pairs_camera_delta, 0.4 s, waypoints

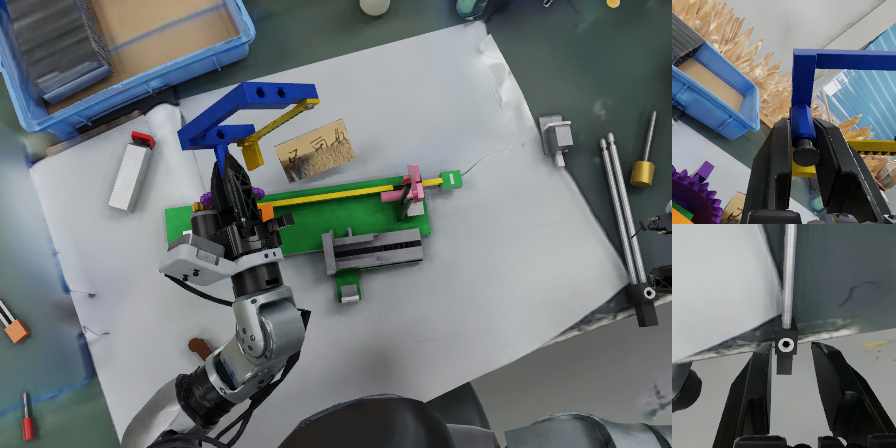R 396 66 739, -1 9 100, 99 -15 2, 25. L -111 -57 627, -28 -96 10, 66 -27 -70, 14. Camera 824, 0 -18 -98

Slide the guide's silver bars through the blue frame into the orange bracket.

R: position x=-2 y=+6 z=+24 rotation rx=-0.7 ry=-0.4 rz=+1.2 grip=+1 | L: position x=+0 y=+0 z=+0 rotation rx=-0.1 ry=-0.1 rz=+0.0 grip=-14
